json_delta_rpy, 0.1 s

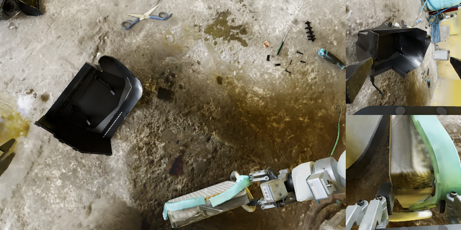R 195 -246 195, -26 61 -75, 95 29 -9, 44. L 320 297 268, 80 -41 -44, 28 -39 87, 100. Camera 306 8 878, 14 -11 -98, -1 -99 11

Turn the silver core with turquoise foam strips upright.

{"right": {"position": {"x": -1.7, "y": -1.6, "z": -1.3}, "rotation": {"roll": -0.3, "pitch": -1.2, "yaw": 0.6}, "grip": 0.01}, "left": {"grip": 1.00}}
